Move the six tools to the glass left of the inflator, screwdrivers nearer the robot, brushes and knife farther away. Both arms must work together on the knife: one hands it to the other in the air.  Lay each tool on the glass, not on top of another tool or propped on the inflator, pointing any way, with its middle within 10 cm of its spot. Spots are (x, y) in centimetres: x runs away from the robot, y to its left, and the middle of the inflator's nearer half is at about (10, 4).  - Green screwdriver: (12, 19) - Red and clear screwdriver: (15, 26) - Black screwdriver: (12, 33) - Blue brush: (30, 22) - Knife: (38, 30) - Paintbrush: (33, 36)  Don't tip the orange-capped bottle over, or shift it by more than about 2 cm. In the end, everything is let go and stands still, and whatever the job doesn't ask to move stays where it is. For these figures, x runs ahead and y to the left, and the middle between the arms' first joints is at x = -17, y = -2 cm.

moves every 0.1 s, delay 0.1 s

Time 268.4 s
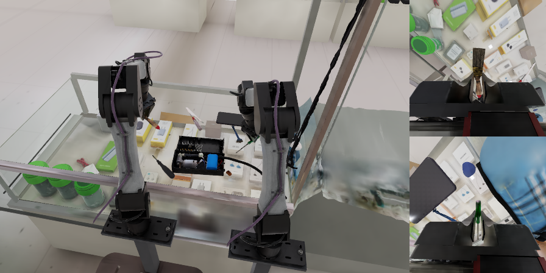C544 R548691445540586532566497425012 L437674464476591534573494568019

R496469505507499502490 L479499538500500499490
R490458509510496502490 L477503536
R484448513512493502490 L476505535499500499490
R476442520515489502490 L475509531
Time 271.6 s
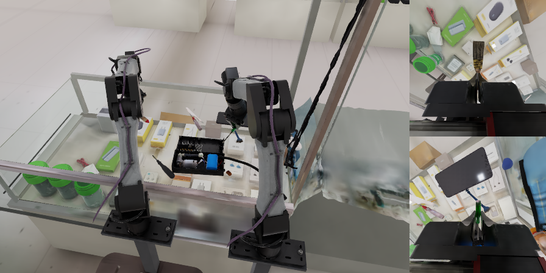C544 R530678450527585546581506442012 L425686483477594526574500567000

hold
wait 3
R499499500 L500499498499500500514
R498498501500499500490 L500500498499501500506
R489493503501495500490 L498499499498501500518
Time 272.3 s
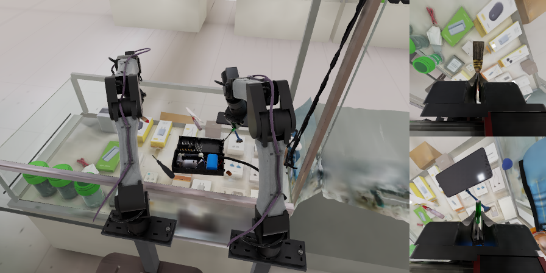C544 R530678450527585546581506442012 L425686483477594526574500567009

R481489506502491500490 L497499500497501499511
R469482509504487500490 L495498502497502499530
R459475512506484501490 L494505502496502499520
R450470513507481502490 L496521495492502498516
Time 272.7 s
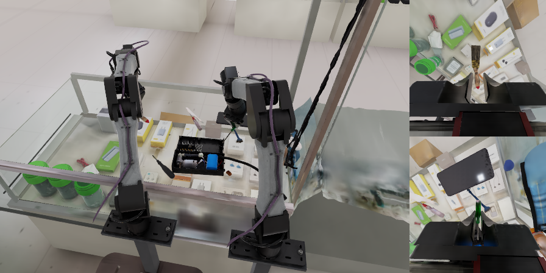C544 R527676451525584549585505448012 L424678487476591534574494567039

R448468512507480502490 L499531490489502498505
R449470510506480503490 L501531489489502498500
R449471508506480503490 L501525491491502499500
R447478505504479502490 L501522493493502499500
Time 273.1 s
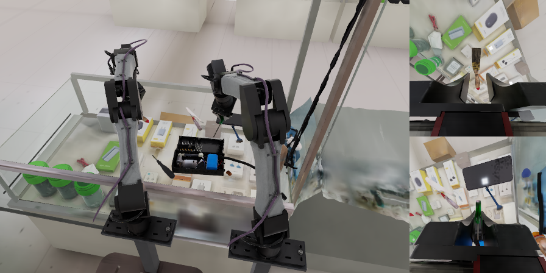C544 R513668454515580558593507465012 L423680487477593530574496568043

R444484502503478502490 L501522494494502500500
R442489501501478501490 L500526495494502500500
R441496499500477501490 L500531496494502500500
R442503498499477500490 L500532497495502500500
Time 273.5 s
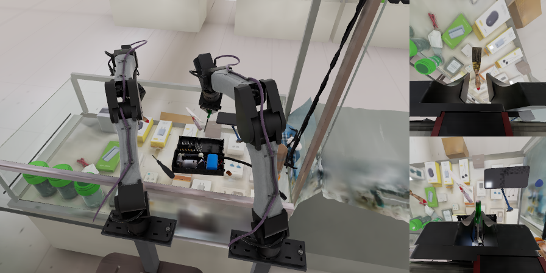C544 R500661455505576564598509481012 L423682486478593528574497568043

R444514495496478499490 L500532497496502500500
R457520495495483498490 L500527497496502500500
R460521495495485498490 L499516500498502500500
R464519493495486499490 L499507503
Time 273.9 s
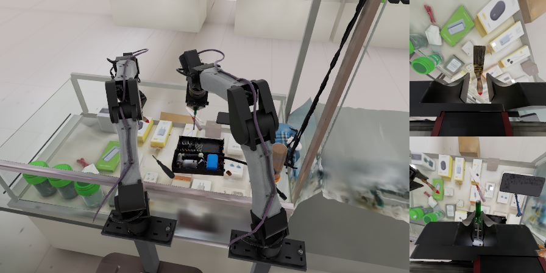C544 R489660454496576565600508497012 L424689484478595524574499568043

R463517494496486499490 L499507502
R467517494495487499490 L499508500
R469518494495488499490 L499508499
R472519494495490500490 L499506499
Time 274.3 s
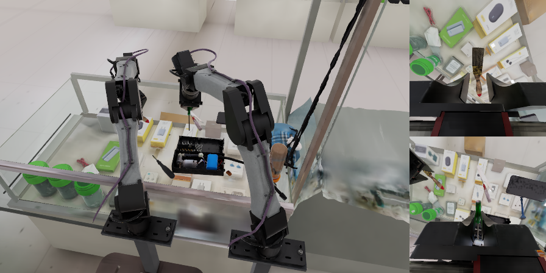C544 R483660454492575566600506505012 L424690485478594525574499568043

R475520493494491499490 L499504500
R475520493495491499490 L499504500
R475520493495491499490 L499503500
R476521492494491499490 L499503499
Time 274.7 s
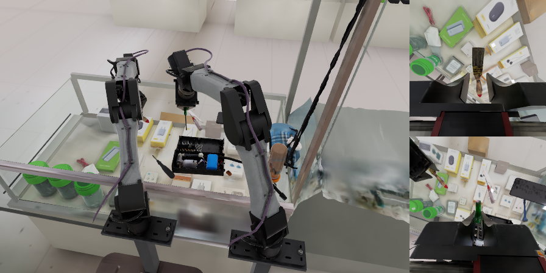C544 R480660454490574566599505509012 L424690485478594525574499567043

R477520493494492500490 L499503499
R478520494494493500490 L500503500
R481520493494494500490 L500503499
R483520493494494500490 L500503499
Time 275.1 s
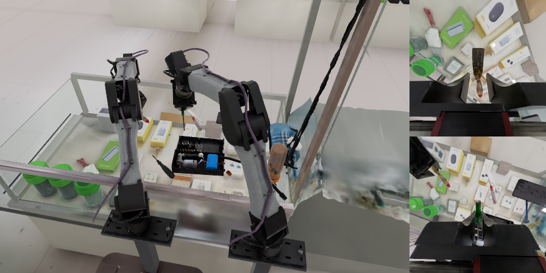C544 R478660453488574566599506512012 L423690485478594525575499566043

R484520493494494500490 L500503499
R485521493494495500490 L501503499
R485520494494495499490 L501503499
R485520494494495499490 L500503499
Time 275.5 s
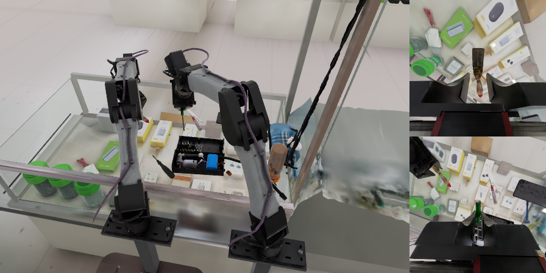C544 R477660453487574565599506513012 L423690485478594525575499566043

R487518494495495499490 L500503499
R493513494496497500490 L501503499
R498505496 L501503499
L500503499
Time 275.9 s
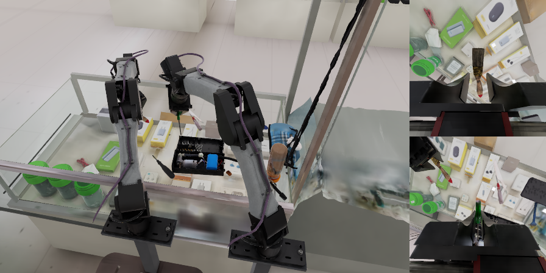C544 R474664452484577562598506517012 L423690485478594525575499566043

R502501500 L500503499
R502501500
R502500500
R502501500
R502500500
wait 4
L500501500500500500484
L500502500500500500483
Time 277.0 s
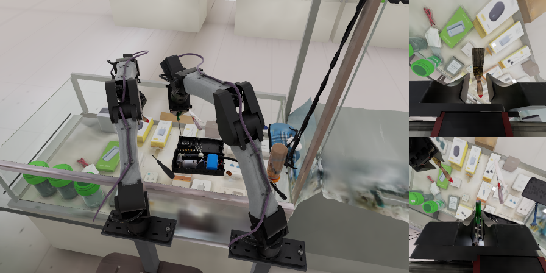C544 R474664452484577561598507517012 L423690485479594525575499566038

L500502500499500500483
L500501498498500501493
L499501497499500501476
L499502498499500501479
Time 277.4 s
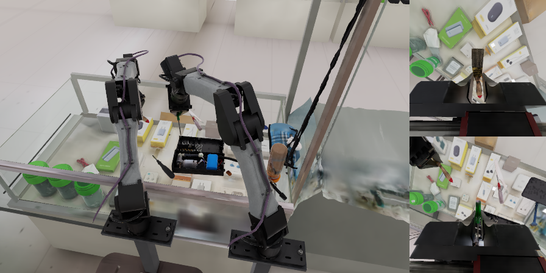C544 R474664452484577561598507517012 L424690485479594526575498566019

L499500498499500501482
L499497498500500501482
L499485500502500502482
L499473501505500502490
L500464501507501502490
L500456501509502502490
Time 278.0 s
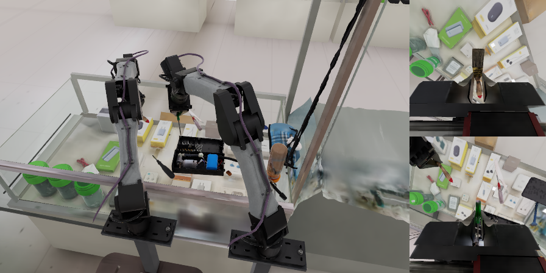C544 R474665452484577561598507517012 L424690484479595525575499566019

L500464504508503502490
L500473507508504501490
L500486507506504501490
L500495504503503500490
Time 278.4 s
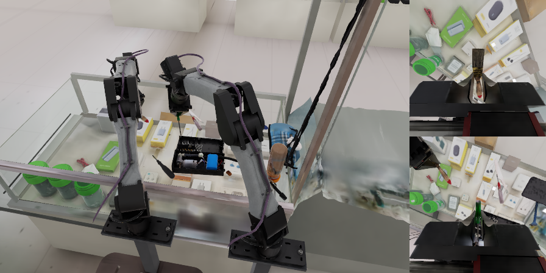C544 R474665452484578561598506517012 L424690482479595525576500565019

L500494505503502500490
L500495507503502499490
L501498506503502499490
L501501505502501499490
L501501505
L501502505
L501502505
L501502505
L501500505502501499523
L501499505502501499523
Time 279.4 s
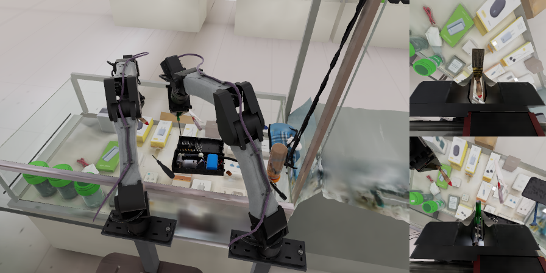C544 R474665452484578561598506517012 L424690482479595525577500564021

L501499505502501499520
L501499505
R498500499500499500490 L501495505
R497500499500498499490 L501492506503501499500
R487500496500494499490 L501477509507501499500
R477500494501490499490 L501463512510501499500
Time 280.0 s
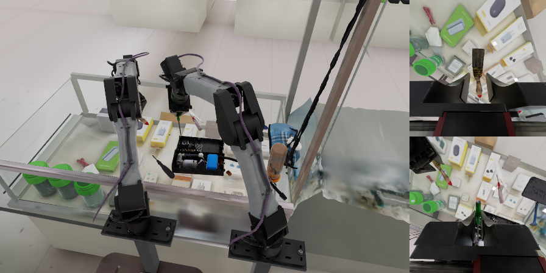C544 R474665451485578561598506517012 L424690482479595525577500564041

R465500491502486498490 L500451508514499495500
R455501489502482498490 L498438504517498491500
R455509491501483497490 L497430494520495485500
R461520492499485496490 L496426488522493482500
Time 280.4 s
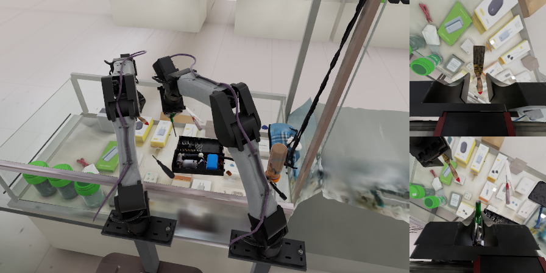C544 R464664448477577560595505530012 L423685480486595529575491565041

R476521495499489496490 L500440493519494485500
R482529496497491495490 L504448491518495485500
R483532497497492495490 L508455487517495484500
R485528498497493496490 L511464487514497486500
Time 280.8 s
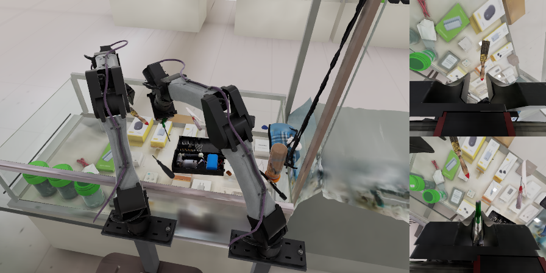C544 R459671446476580556593502537012 L420675472497593537567474570041

R484532496497493496490 L506462495513497491500
R485529496497493496490 L503463503513498495500
R486523498498494497490 L506469504511499497500
R488523499498495497490 L506473503509500497500
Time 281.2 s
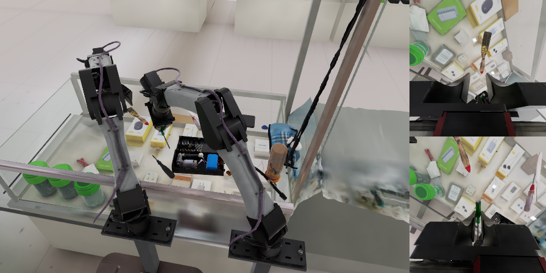C544 R457679444477583551591500540012 L421672468502591541563467570041

R491521499498496498490 L504473505509500498500
R492519500498497498490 L503472506509500499500
R492515500499497499490 L503473505509499500500
R492515500499497498490 L503472505509499500500
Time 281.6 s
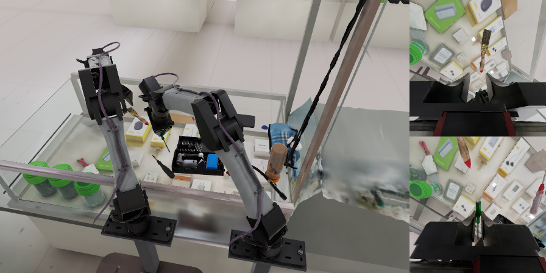C544 R457684443479585549591499541012 L421672468503591542562466570041

R492514500499497498490 L502475505508499500500
R493516500499497498490 L501482505506500500500
R493515500499497498490 L501493503
R493514500499497498490
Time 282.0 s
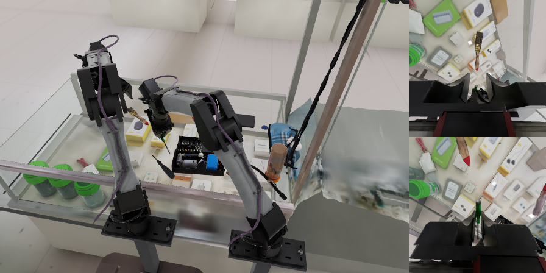C544 R457686443479586548591499541012 L422664470503587549562460568041

R493515500499497498490 L500503500
R493514500499497499490 L500503500
R493512500499497499490 L500503500
R493509500500497499490 L500503500
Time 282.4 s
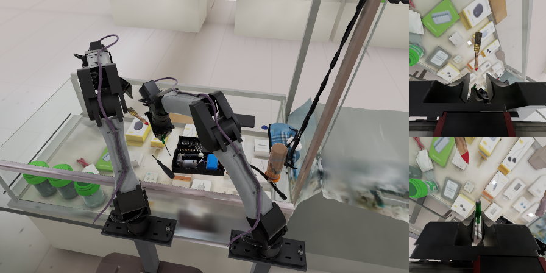C544 R457688443480586547591499541012 L422664470503587549562460568041

R493509500500497499490 L500503500
R493509500 L500503500
R493509500 L500503500
R493507501 L499503500
R494503501 L499503500
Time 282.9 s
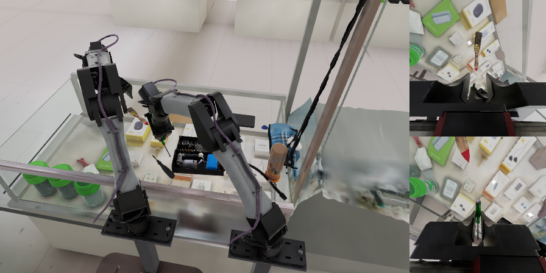C544 R456690443481587546590498543012 L422664470503587549562460568041

R496499501 L500503500
L500503500
L500502500
L500502500
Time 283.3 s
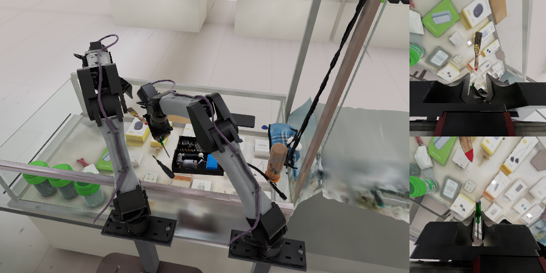C544 R455690443480587546590498544012 L422664470503587549562460568041

L500502500
L500502500
L500502500
L500502500
R500499501500500500520 L500502500
R500498501500500500520 L499502500
R500498501500500500518 L500502500
hold
R502500499
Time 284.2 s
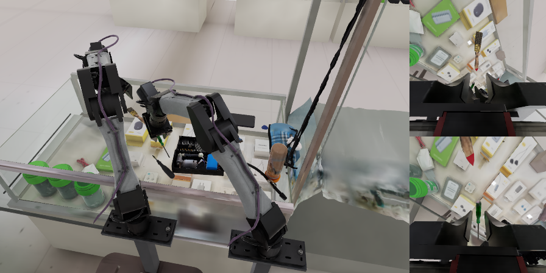C544 R455689443479586547590498544032 L422665470504588548562460568041

R502498499499500500500
R501487500501500502500 L501500499
R501476501503500503500 L502500498
R501462503505501505500 L508501493498501499500
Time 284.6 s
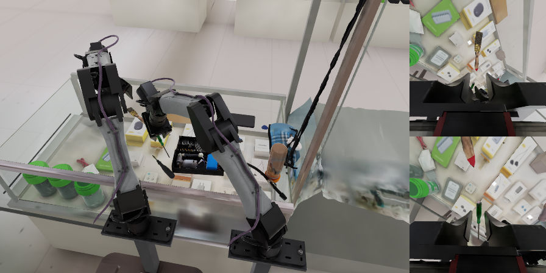C544 R454689444478586547590499544032 L422665470504588548562460568041

R501448505508501506500 L514502489497502499500
R501444505508501507500 L515503487496502499500
R510441510509502507500 L524504479494503498500
R519444513509502507500 L532500473494504498500
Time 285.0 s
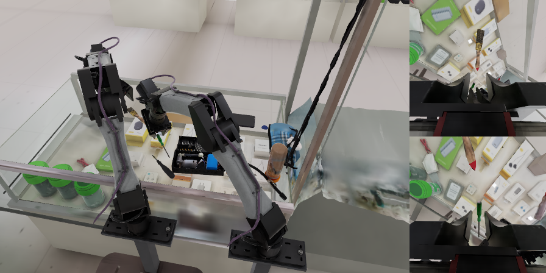C544 R453682444476583550590500544032 L423668468505589545562462568041

R531457516507503505500 L538499465493505498500
R542469520505505503500 L540492462494505498500
R548478523504506502500 L537488462495504499500
R548481522504505502500 L535490461494504499500
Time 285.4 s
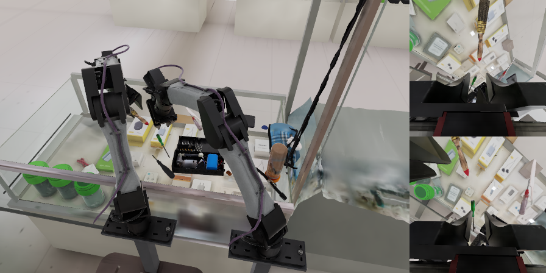C544 R463677449476582553591500541032 L434671459510592538565465567041

R546480518505504502500 L534494459493504498500
R544477517506504503500 L533498457492504498500
R543474516507504503500 L531499455492504499495
R544473516507504503500 L530498454492504499495
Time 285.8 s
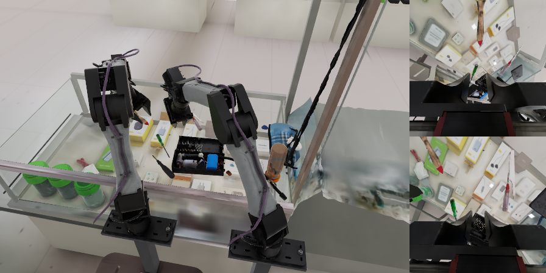C544 R477679453480583552593499536032 L443672449513594531568468566040

R545475515507504503500 L529498453492504499495
R546477513507504502500 L527499452492503499500
R546478511506504502500 L525500450491503500500
R546478510506504502500 L524501449491504500500
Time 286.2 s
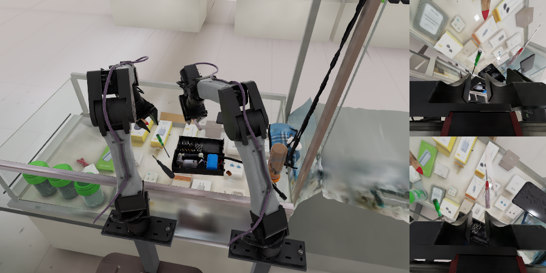C544 R492679457484583554595499530032 L452673436516596523571473565036

R546478508507504502500 L522502449491504500500
R546479506507504502500 L521503447491504500500
R546479505507504501500 L519504447490504501500
R546478505507504501500 L518505447490504501500
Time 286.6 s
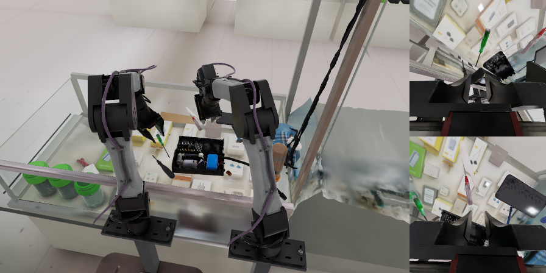C544 R505679458487583555597498526032 L457675426518597516574476563036

R546479503507504501500 L514509453488503501500
R547480500507504501500 L510513457487502501500
R545481498507504501500 L506514466487501501500
R541481498507504501500 L503514472487500501500
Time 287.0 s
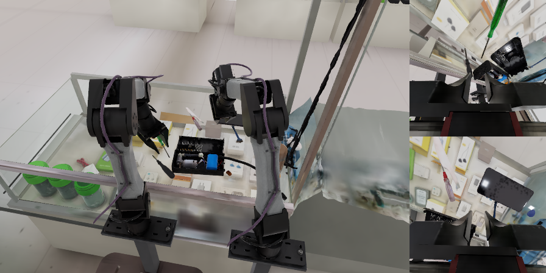C544 R521680457491583556598497520032 L461679417518598507576482562036

R531481499507503501500 L502512476488500501500
R525484498506502501500 L502510478489500501500
R520487497505502501500 L502507479491500501500
R518489496504502501500 L502505479492500501500
